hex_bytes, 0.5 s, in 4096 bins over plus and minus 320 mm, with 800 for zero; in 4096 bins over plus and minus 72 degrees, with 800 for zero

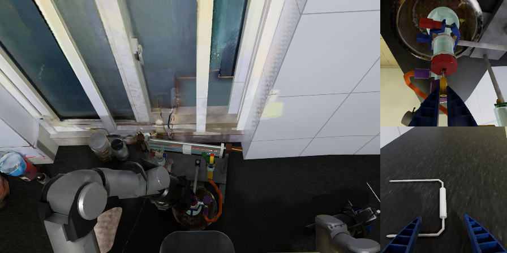R 682 1280 233, 82 50 29, 36 -4 -93, 61. L -3 1113 275, 49 87 5, -9 -1 100, 9. Camera 1316, -1 89 45, 100 2 0

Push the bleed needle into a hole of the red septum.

8008008008008008006568187FD82A800800800FFF
